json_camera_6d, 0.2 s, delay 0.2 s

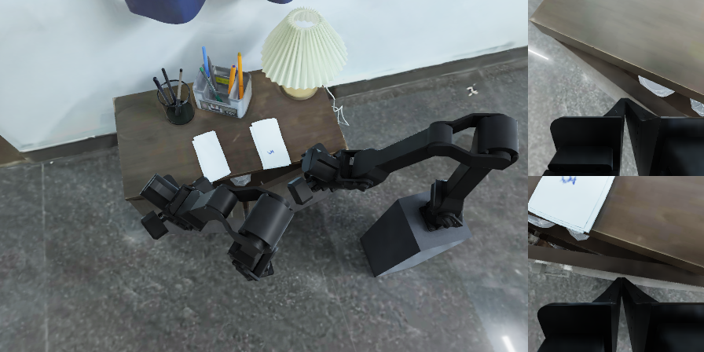R 121 0 1016, -38 -2 93, 80 -51 32, 0. L -228 75 980, -35 -2 94, 78 -57 27, 0. Camera 900, 1 -41 -91
{"right": {"position": [0.121, 0.000, 1.016], "rotation": [-0.462, -0.863, -0.206, 0.803, -0.506, 0.315], "gripper": 0.000}, "left": {"position": [-0.228, 0.075, 0.980], "rotation": [-0.528, -0.822, -0.213, 0.776, -0.569, 0.272], "gripper": 0.000}}

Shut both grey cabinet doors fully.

{"right": {"position": [0.116, -0.008, 1.020], "rotation": [-0.408, -0.887, -0.218, 0.835, -0.458, 0.305], "gripper": 0.000}, "left": {"position": [-0.227, 0.066, 0.985], "rotation": [-0.486, -0.842, -0.234, 0.805, -0.536, 0.256], "gripper": 0.000}}
